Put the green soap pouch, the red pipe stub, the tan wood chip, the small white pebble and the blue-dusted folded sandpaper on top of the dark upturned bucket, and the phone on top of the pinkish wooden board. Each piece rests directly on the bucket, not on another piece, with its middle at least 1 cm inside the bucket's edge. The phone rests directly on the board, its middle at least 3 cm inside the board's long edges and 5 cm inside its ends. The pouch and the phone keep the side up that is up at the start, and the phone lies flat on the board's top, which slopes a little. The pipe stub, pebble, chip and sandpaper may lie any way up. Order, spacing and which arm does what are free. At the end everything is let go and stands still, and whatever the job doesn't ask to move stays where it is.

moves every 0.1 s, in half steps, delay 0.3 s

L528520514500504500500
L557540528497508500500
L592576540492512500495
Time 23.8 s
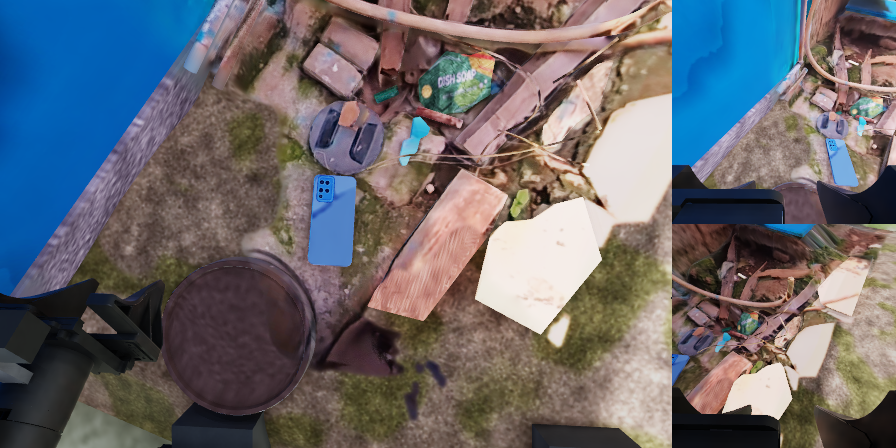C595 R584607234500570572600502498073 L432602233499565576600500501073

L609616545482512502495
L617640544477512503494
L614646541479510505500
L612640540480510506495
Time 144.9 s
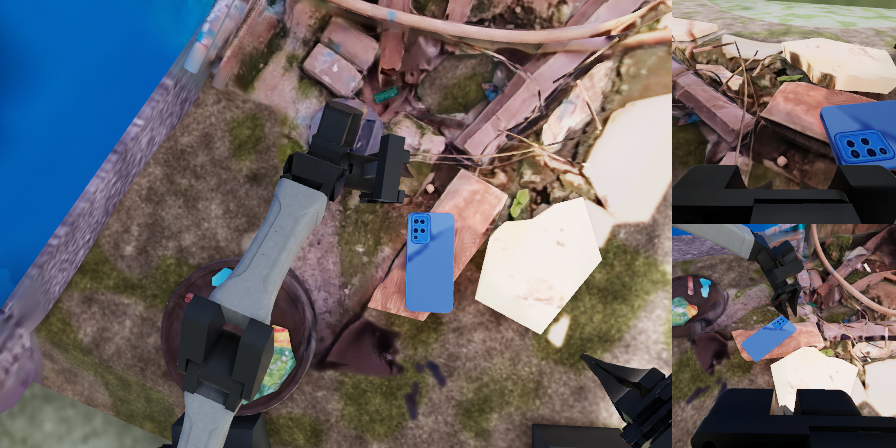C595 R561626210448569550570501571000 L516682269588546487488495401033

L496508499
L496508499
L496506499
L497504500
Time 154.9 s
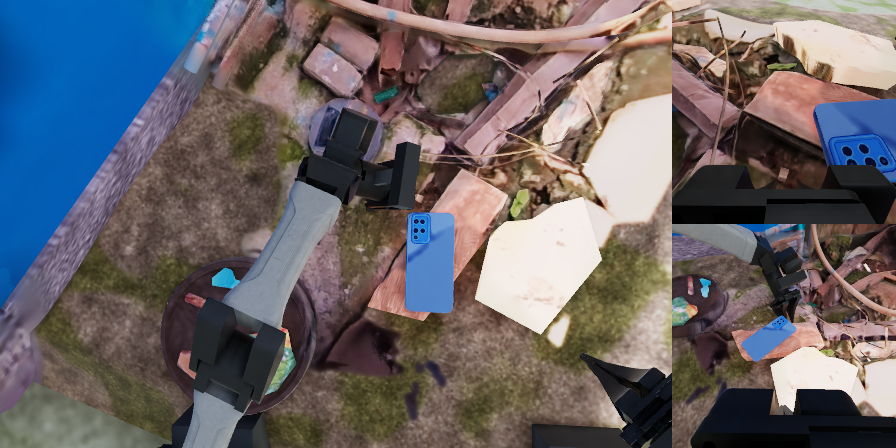C595 R561626210448569550570501571000 L517685264582554483487489401025

L499496501
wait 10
L506500500
L511504500
L516508498
L520512497
L521514495
L521520493
L521526493
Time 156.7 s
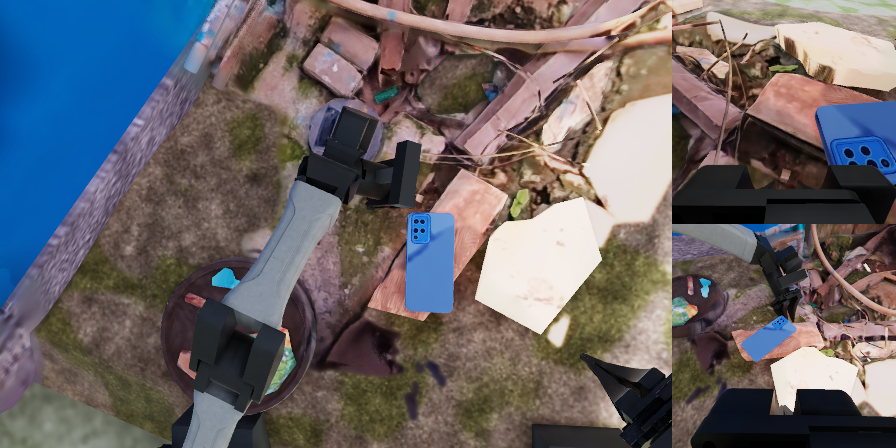C595 R561626210448569550570501571000 L518685265583554484487490401025

L515530493
L511534489
L510534490
L508530491
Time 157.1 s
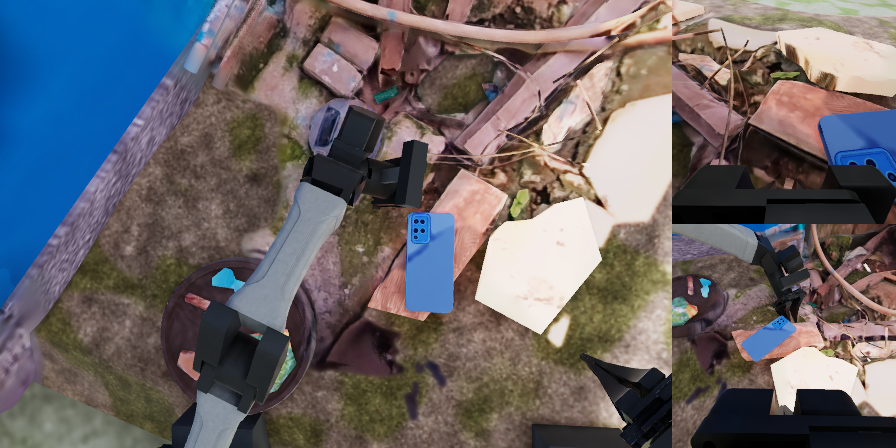C595 R561626210448569550570501571000 L521684266583553484487491401025

L508528491
L506526491
L506526491
L506526491
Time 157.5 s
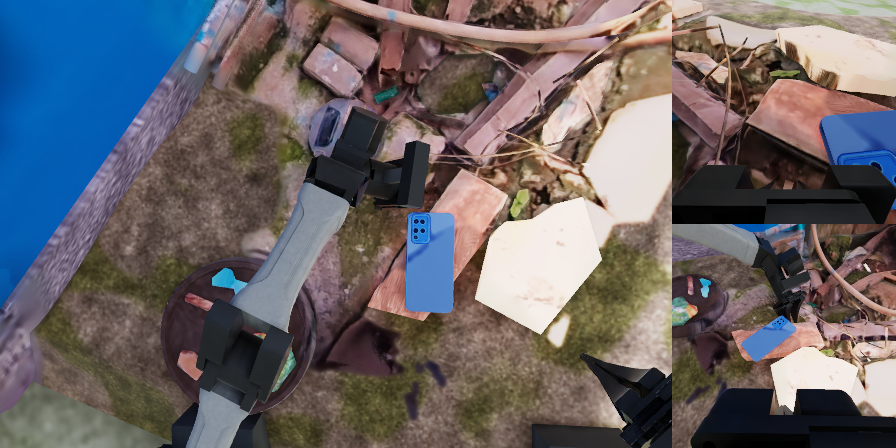C595 R561626210448569550570501571000 L521685265583553484487491401025

L506526491
L504524493
L503516494
L500504500
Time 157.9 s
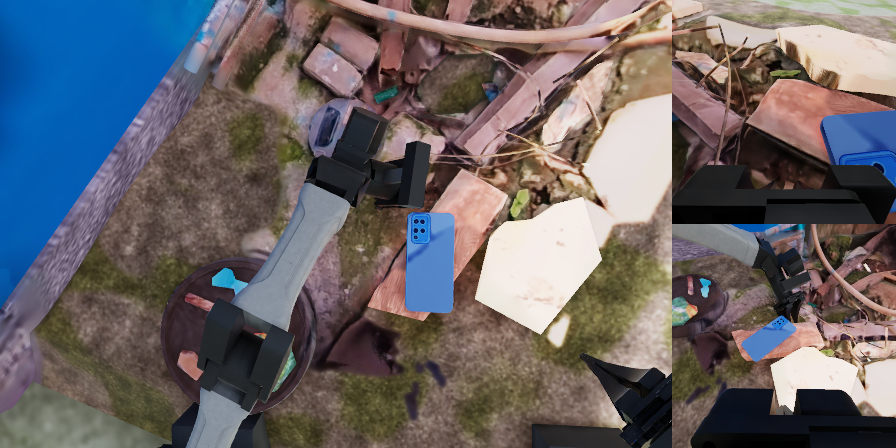C595 R561626210448569550570501571000 L522686265583553484487490401025

hold
hold
L500500500501500499494
L500500500501502499494
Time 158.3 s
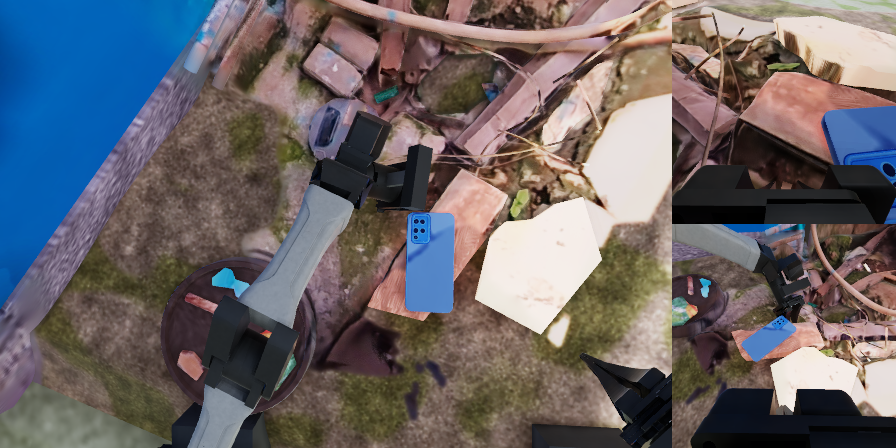C595 R561626210448569550570501571000 L522689264582554483487489401025

L499502496500502500492
L497502494
L500502497500500500492
hold
hold
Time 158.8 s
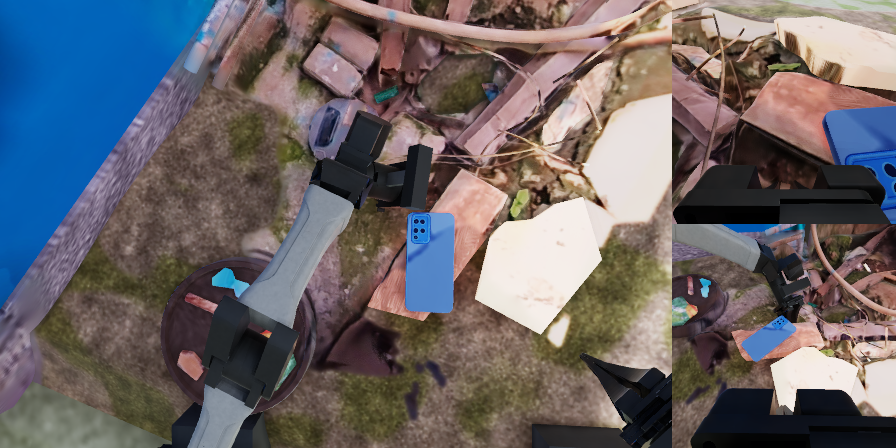C595 R561626210448569550570501571000 L522689264583554484487490401015

L499502496
L499502496
L499502496
L499502496
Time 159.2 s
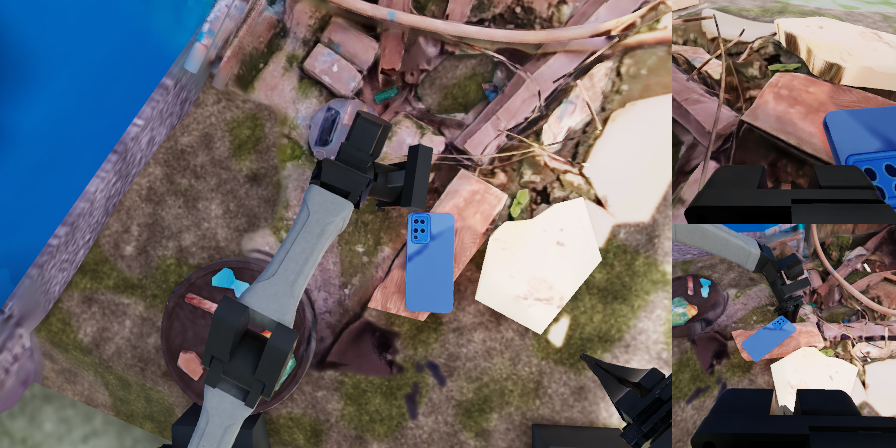C595 R561626210448569550570501571000 L522689265583554484487490401011

L497502497
L497502497
L497500497
hold
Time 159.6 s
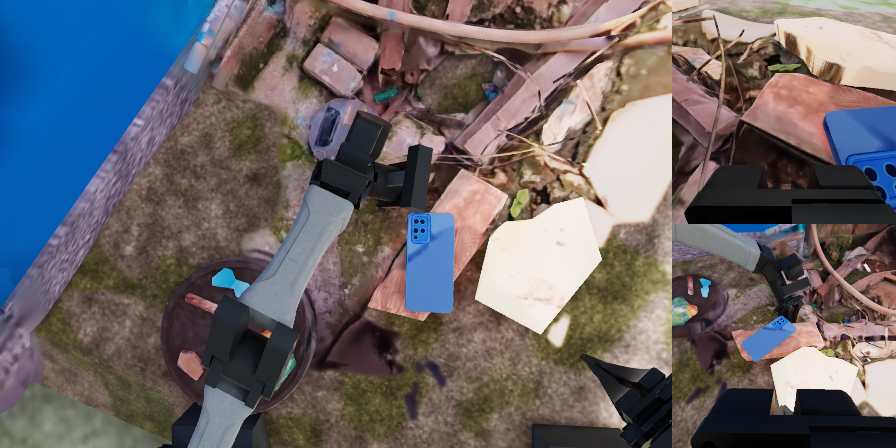C595 R561626210448569550570501571000 L522689264583553484487490401011

hold
hold
hold
L499496501
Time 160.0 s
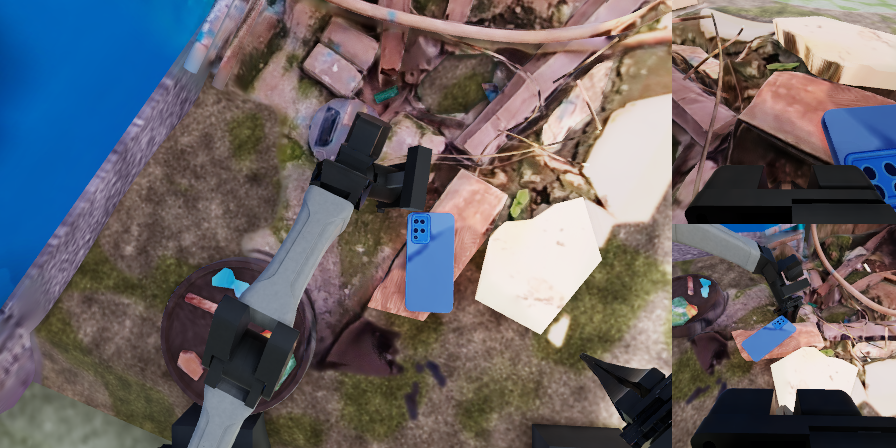C595 R561626210448569550570501571000 L522689264583553483487490401010

L500496503
L500496503
L501494504
L500494503
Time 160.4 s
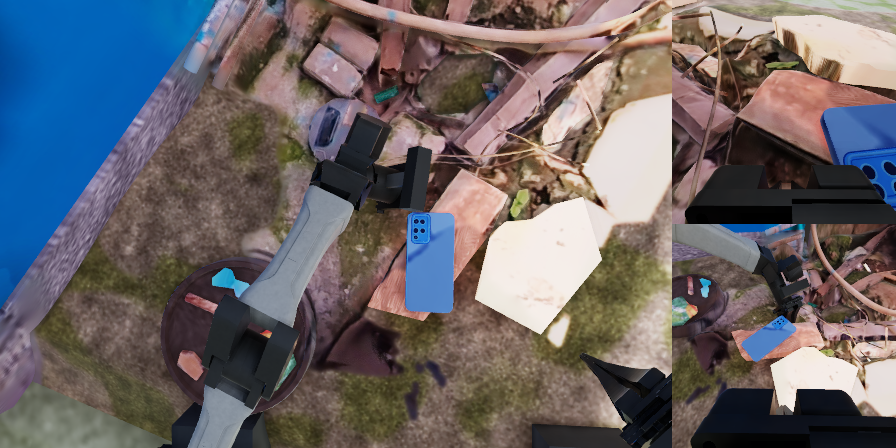C595 R561626210448569550570501571000 L522690263583554483487489401010

L500494506
L500494503
L501494504
L500494506
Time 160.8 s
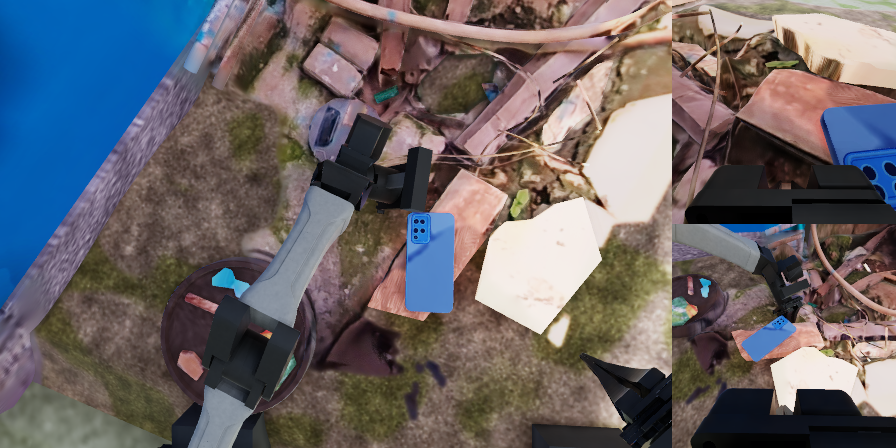C595 R561626210448569550570501571000 L522690263582554483487489401010

L501494504
L501494504
L501494504
L501494504
L501494504
L501494504
L501494504
L501494504
L501494504
L501494504
L501494504
L501494504
L501496504
L497486506
L493478504
L486462506
L482446507
L469432512
L459430513
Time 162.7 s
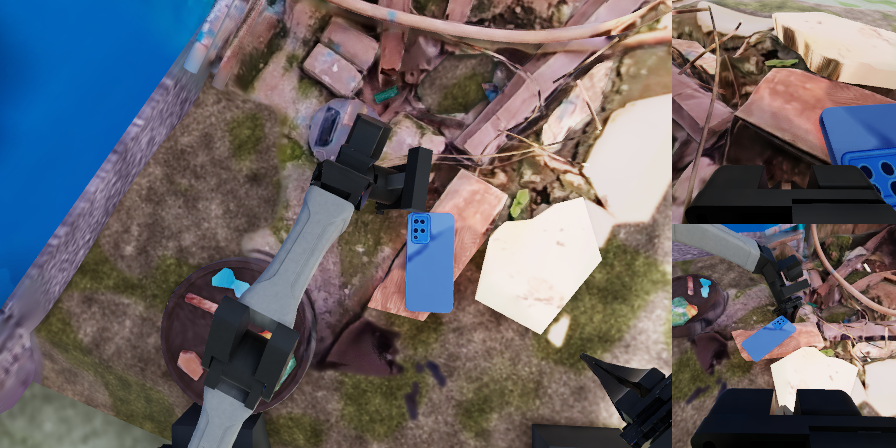C595 R561626210448569550570501571000 L521689263582555483487488402010

L448428513
L445424513
L445416516504504493500
L449404523507504490500
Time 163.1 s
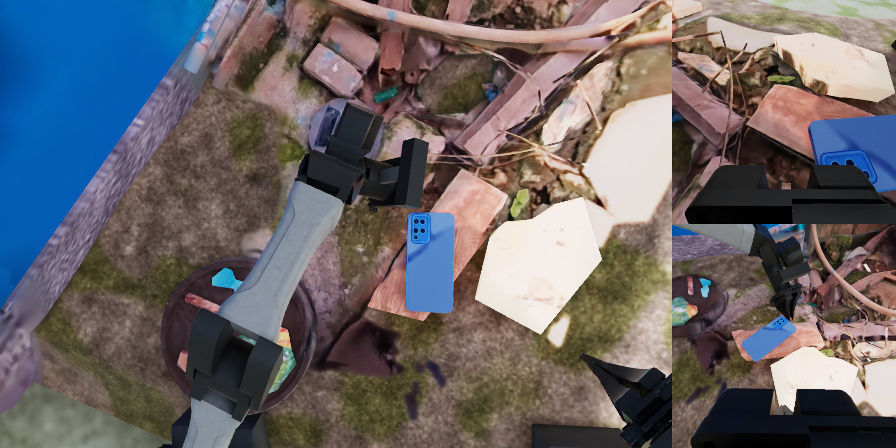C595 R561626210448569550570501571000 L517678264581556483488488401010

L461408529513504487500
L471416527515504487500
L485446519511504489500
L497470511507504490500
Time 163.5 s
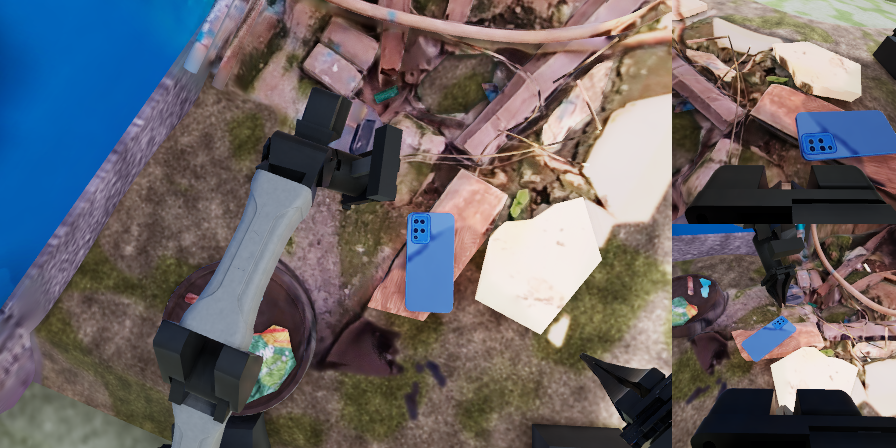C595 R561626210448569550570501571000 L507667265580557481489483402010

L503488506506504491500
L503498503501502493500
L503504500500502494500
L503504500498502493500
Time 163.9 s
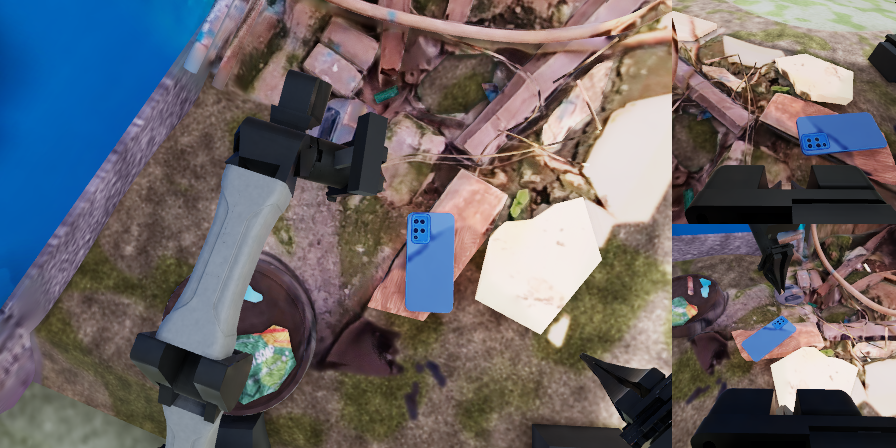C595 R561626210448569550570501571000 L504657268581556483487489401010

L501504499500500494500
L500504500
L496508496
L496502496
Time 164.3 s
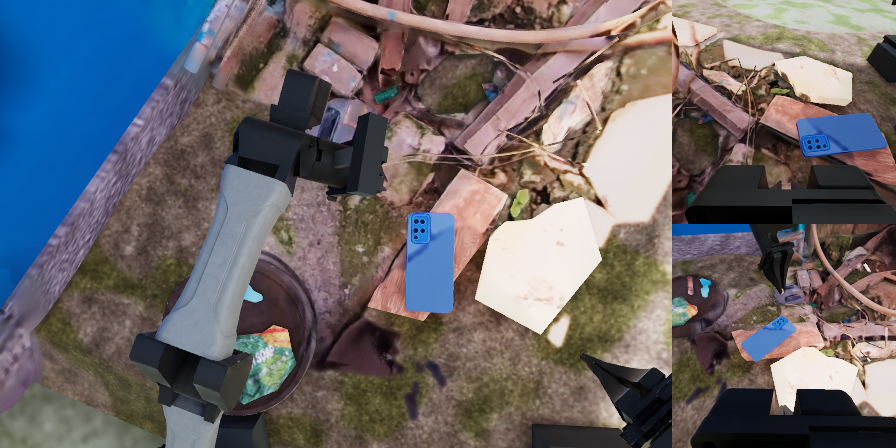C595 R561626210448569550570501571000 L504657268582555483486490401010

L496502496
L499502496
hold
L501494501
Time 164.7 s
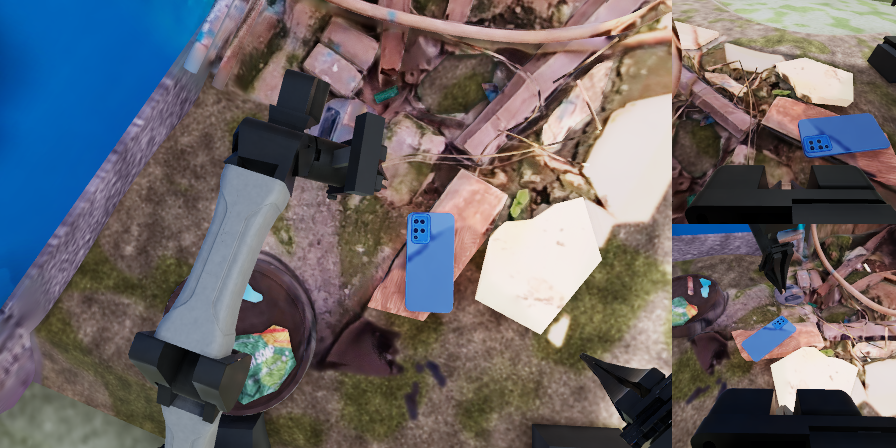C595 R561626210448569550570501571000 L504658268583554483486490401010

L501494501
L501494501
L501496501
hold
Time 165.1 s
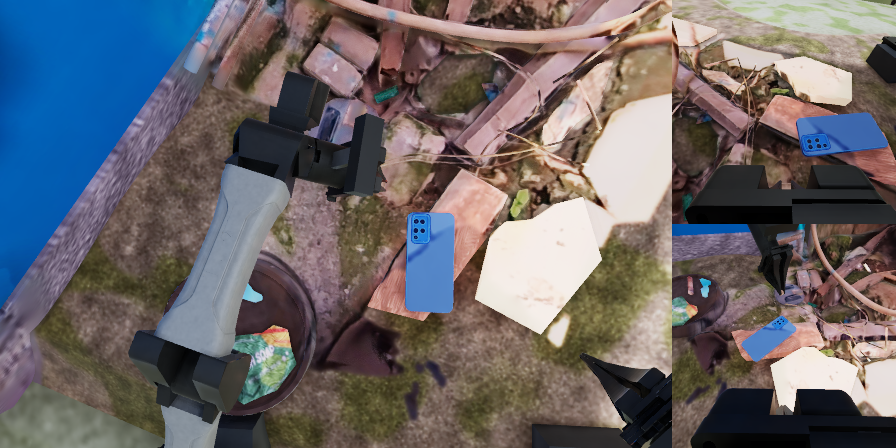C595 R561626210448569550570501571000 L504659267582554482486489402010

hold
hold
hold
L480498478500496503500
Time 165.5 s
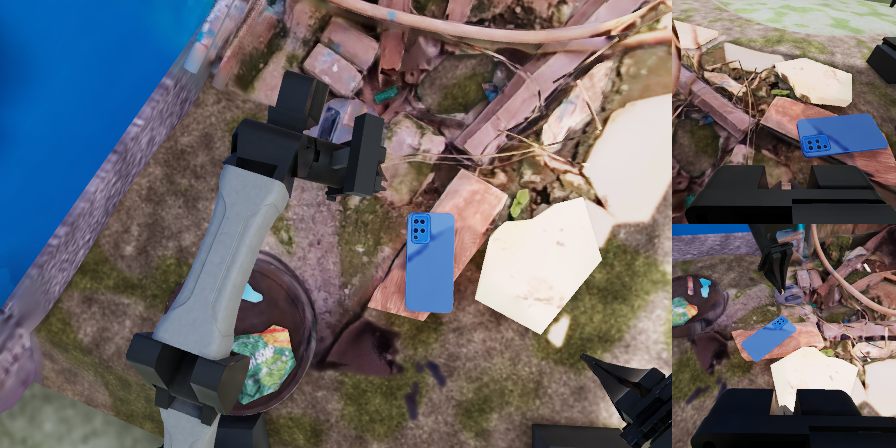C595 R561626210448569550570501571000 L504658268583554483486490401010

L461492457502494507500
L458486457499494507500
L453480462503490508500
L446486458504488510500
L437494439500486514500
L451498458499490513500
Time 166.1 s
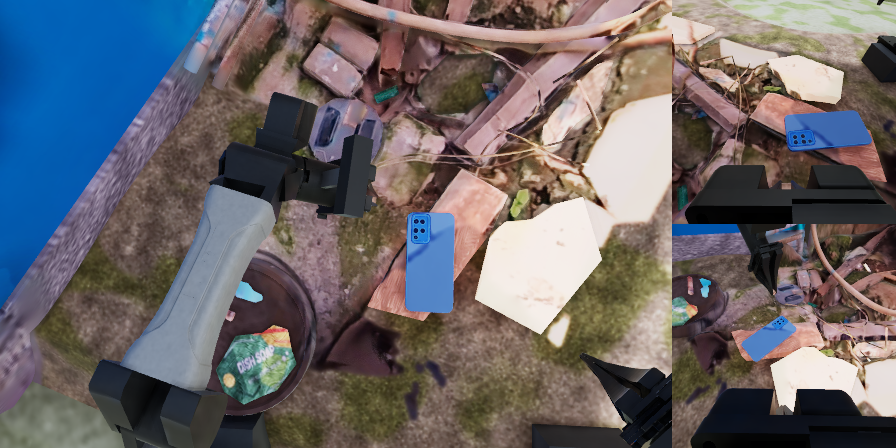C595 R561626210448569550570501571000 L500656261582555485489491401010

L451498458499490513500
L447498454502490513500
L437498441500488514500
L451496464502490510500
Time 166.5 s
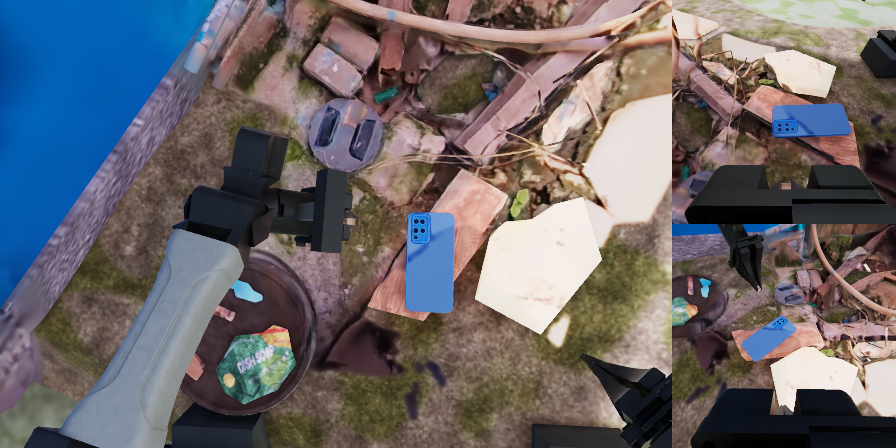C595 R561626210448569550570501571000 L492653253580559491494493400010

L451496464503488511500
L447498457503488511500
L438498440500486514500
L451498461500490511500
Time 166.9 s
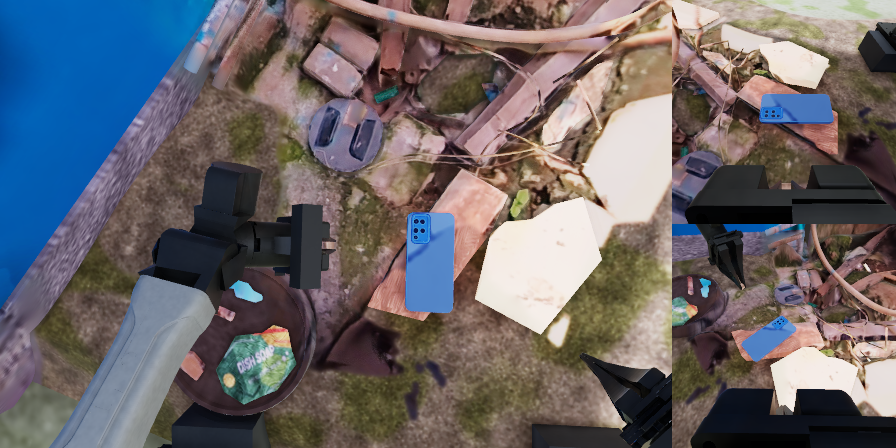C595 R561626210448569550570501571000 L484650244578563496500494400010

L451500461500490511500
L447504454500490511500
L437504441500488514500
L453502462503492511500
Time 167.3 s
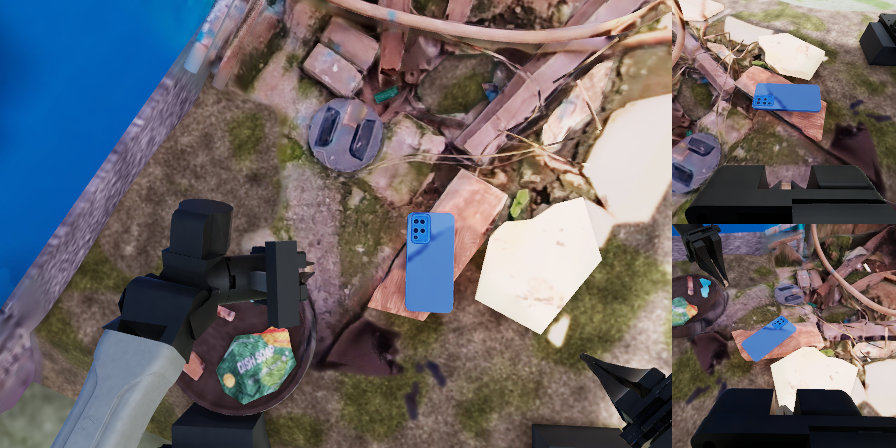C595 R561626210448569550570501571000 L476648235575566502506496400010

L456520465502494510500
L453542457500494508500
L454548458497496509500
L463552469499498507500
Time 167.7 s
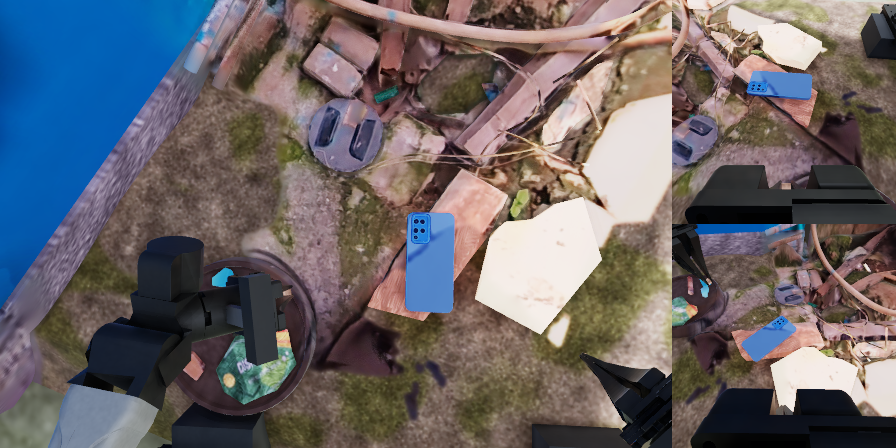C595 R561626210448569550570501571000 L468646227572569508512498401010

L476552485503502506500
L479554485
L484544485
L486540489
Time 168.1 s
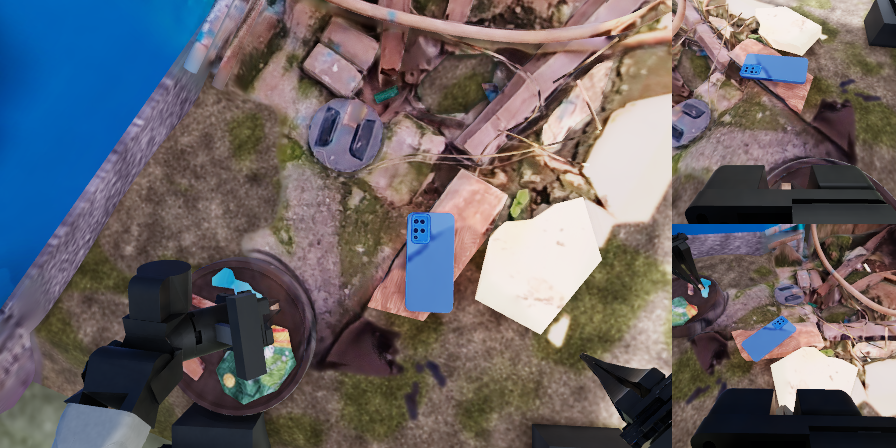C595 R561626210448569550570501571000 L462652220570571510516498401010

L487540490
L489540489494502503500
L490542487493502502500
L490542487492502503500
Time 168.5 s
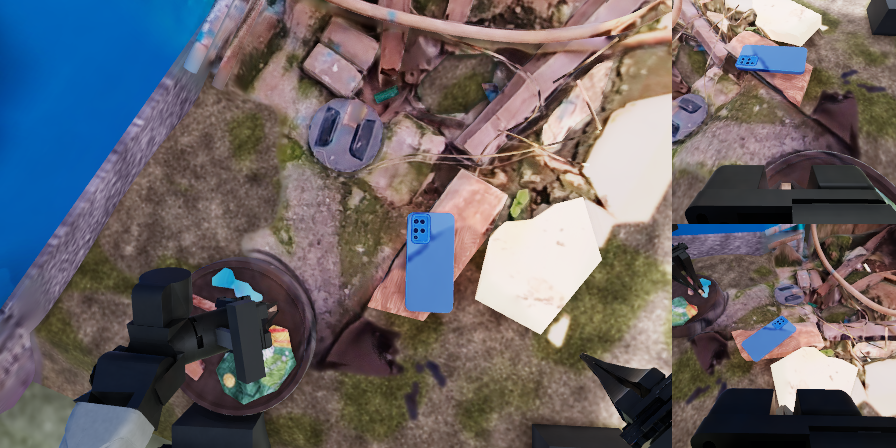C595 R561626210448569550570501571000 L460657219569571512516501401010

L491536489492502503500
L494536492493502502500
L496538493493502502500
L496538490492502503500
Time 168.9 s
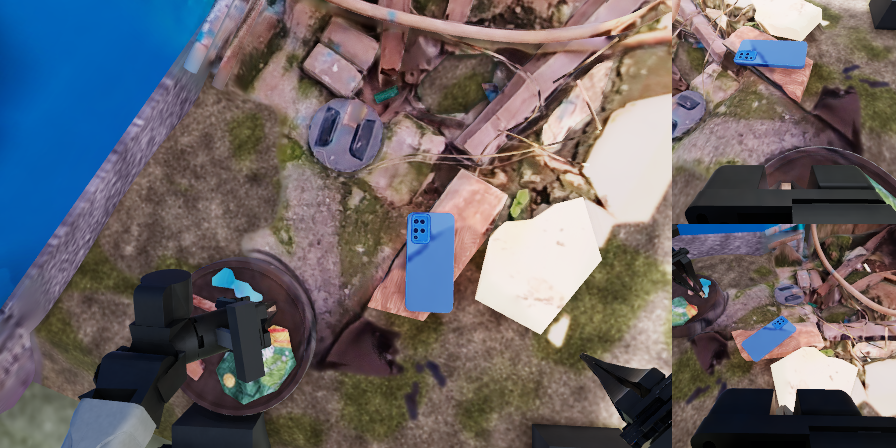C595 R561626210448569550570501571000 L459659218569571512516501401010

L496532487492502503500
L496528490493502502500
L496526493493502502500
L496524493493502502500
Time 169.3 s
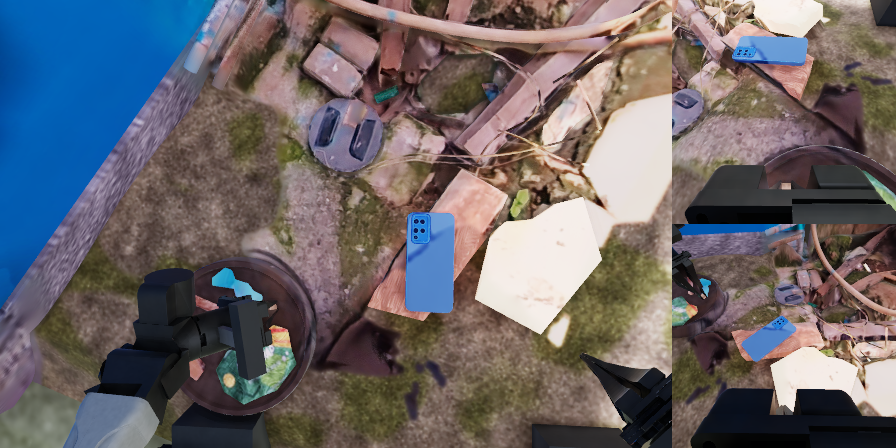C595 R561626210448569550570501571000 L459661218569571512516501401010

L496524493493502502500
L496524493493502502500
L497518494496502501500
L499508499
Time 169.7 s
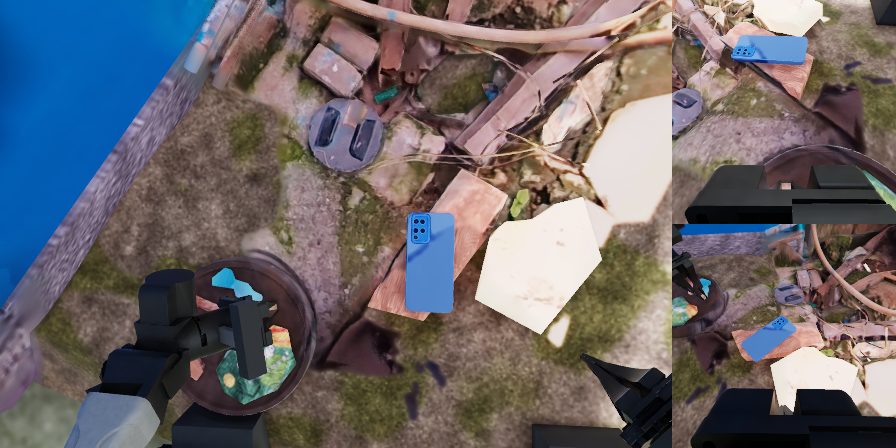C595 R561626210448569550570501571000 L459662218569571512516501401010

hold
hold
hold
hold
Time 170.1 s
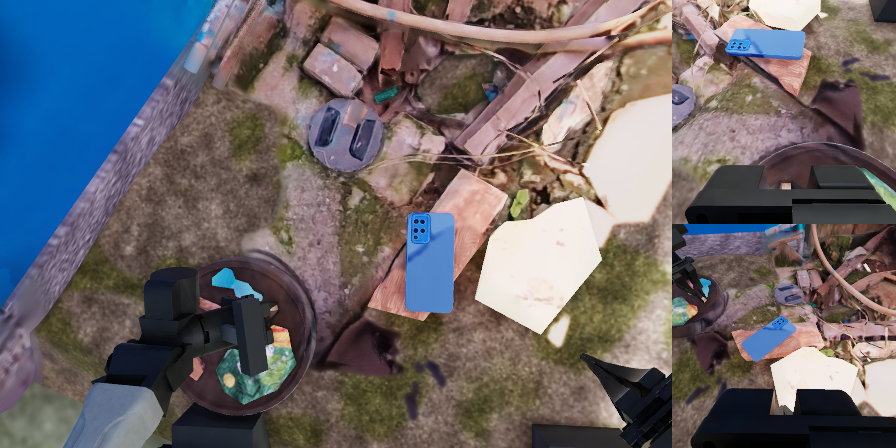C595 R561626210448569550570501571000 L459664217569572509515499401010

hold
L499502501
L500504500
L500504500500500500514
L499502499497500500514
L500502497497500500507
hold
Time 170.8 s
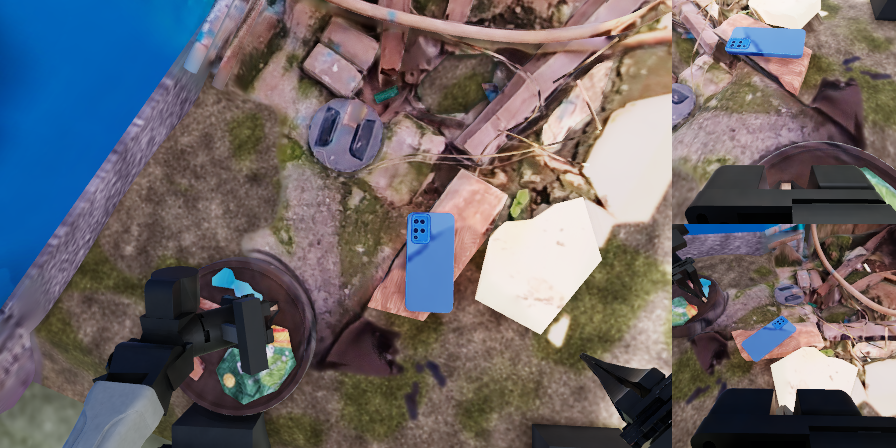C595 R561626210448569550570501571000 L458665217569572510515499401013

hold
hold
hold
L496472501
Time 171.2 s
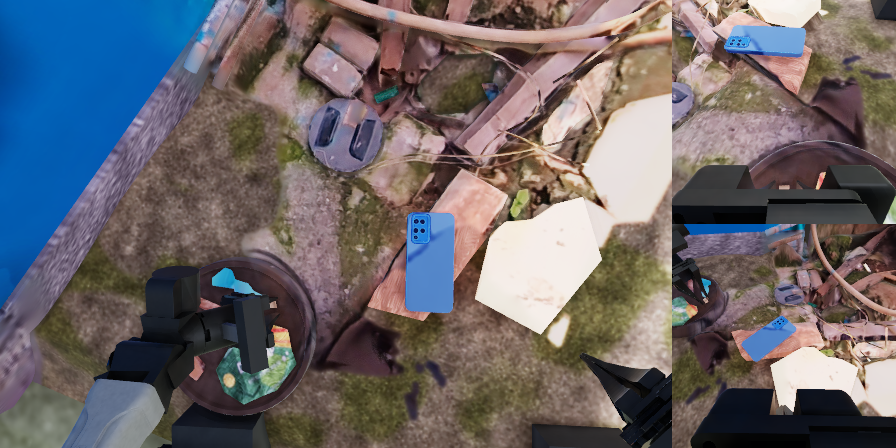C595 R561626210448569550570501571000 L458665217569572509515499401024

L490446502
L483406523508494500500
L481376551520490500500
L483378575523476497500
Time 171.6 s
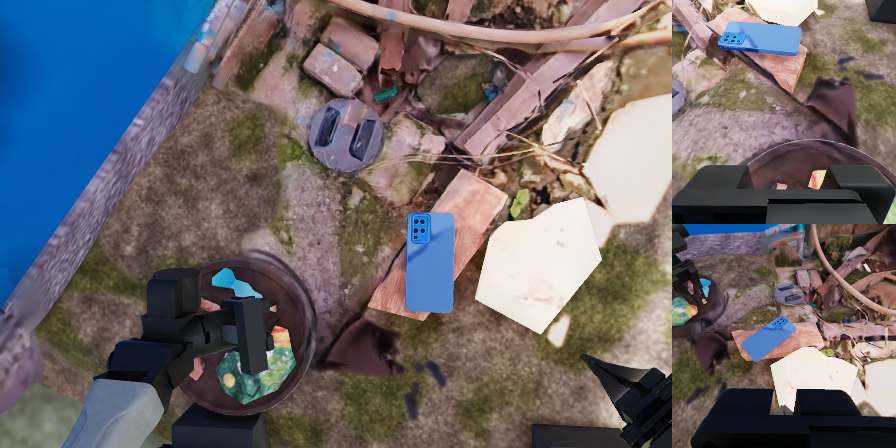C595 R561626210448569550570501571000 L458665214568573505515492401024

L484392585517462497500
L488414584508452494500
L490426582506446494500
L488430581503442494500
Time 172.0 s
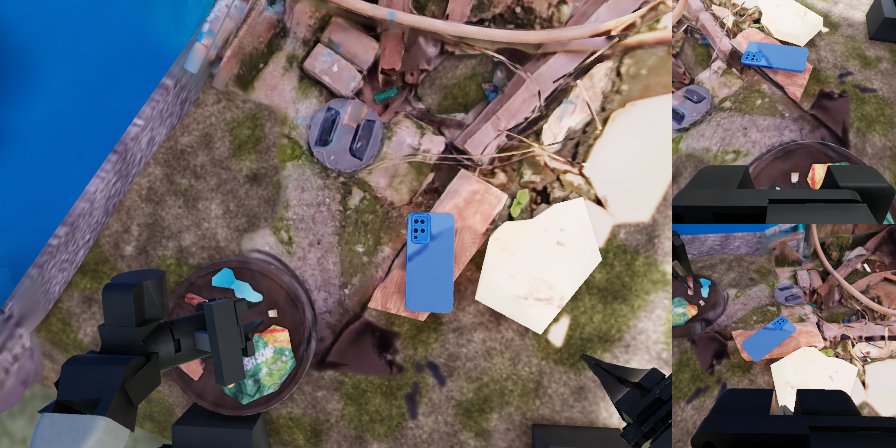C595 R561626210448569550570501571000 L455650219568572513522497402024

L488430578500440494500
L490426579500440494500
L493426579501440493500
L492432574501442493500
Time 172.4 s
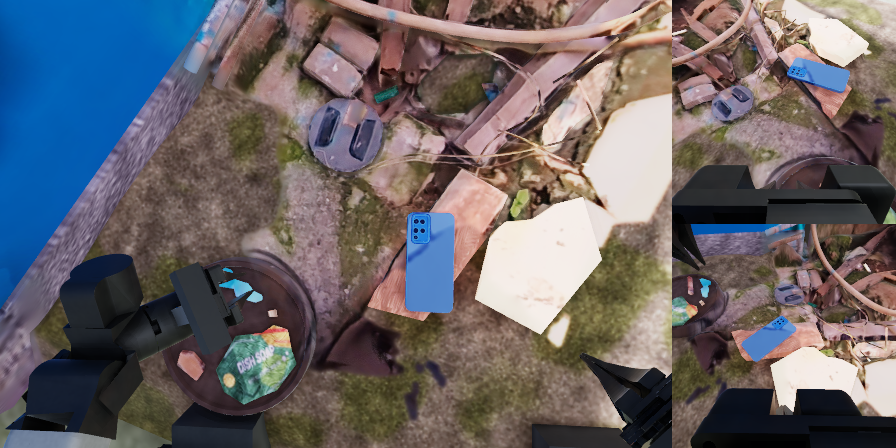C595 R561626210448569550570501571000 L452640233562570534548500412024

L497440567500446492500
L502458544498462493500
L506474525497478494500
L509488514499490496500
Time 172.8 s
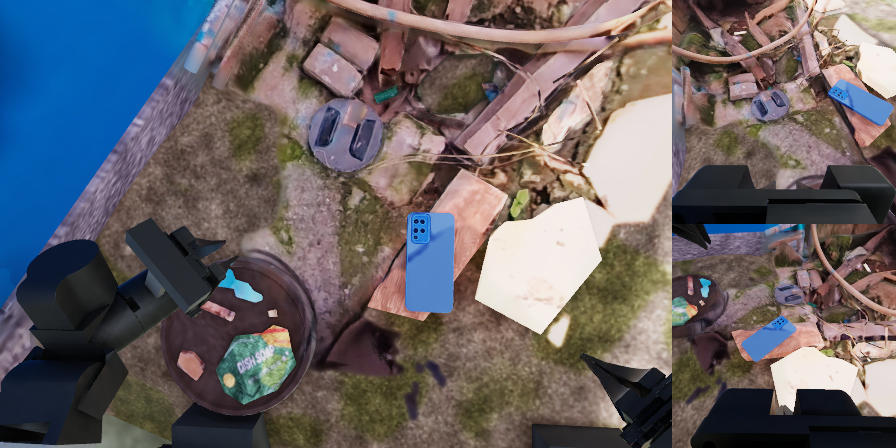C595 R561626210448569550570501571000 L449632243553569550569501427024

L511490511
L513486510
L513486510
L510486510
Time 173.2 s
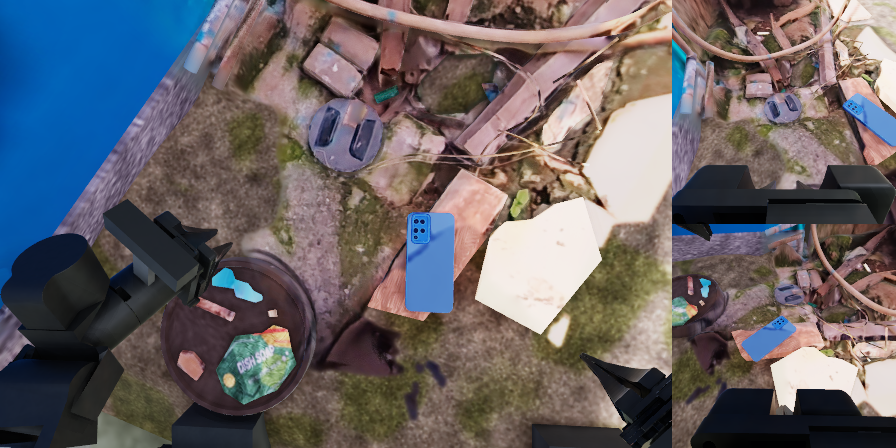C595 R561626210448569550570501571000 L448629246547569555577498436024

L506490508
L501496504
hold
hold
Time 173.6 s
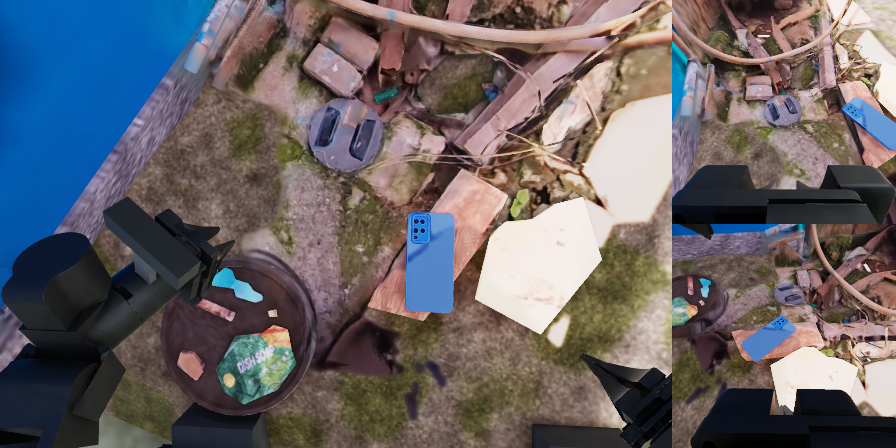C595 R561626210448569550570501571000 L449628247547568556577498437024

hold
R500500500500500500540
R500500500500500500540
R500500500500500500532
R500500500500500500510
hold
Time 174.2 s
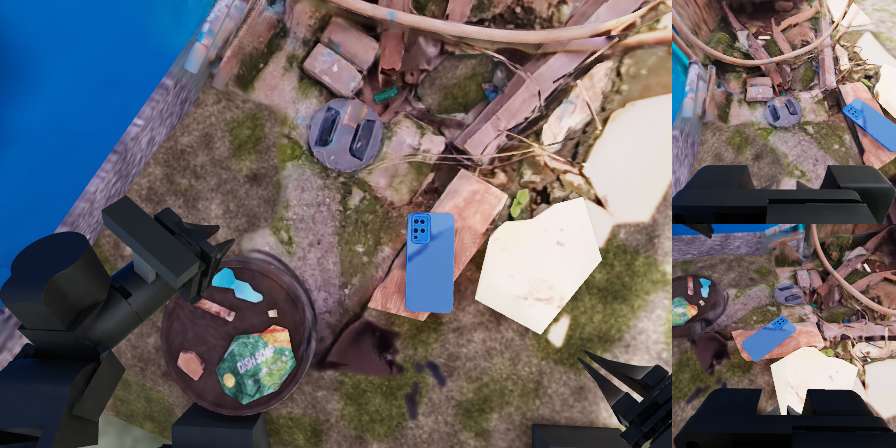C595 R561626210448569550570501571030 L449628247547568556578498437024

hold
hold
hold
hold
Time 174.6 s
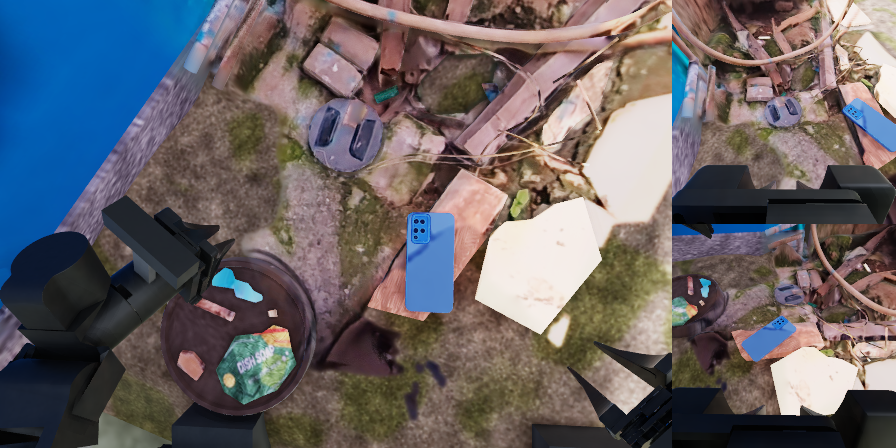C595 R561626210448569550570501571040 L449628247547568556578498437024

hold
hold
hold
hold
